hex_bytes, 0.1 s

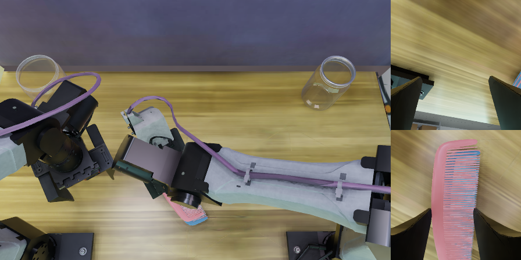R -55 652 154, -29 86 42, 85 3 52, 53. L -211 646 128, 0 100 0, 86 0 50, 87. Camera 717, 1 93 36, 100 -1 0

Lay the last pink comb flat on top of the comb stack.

7D281881C7EB7E87F3816800800800800800800002
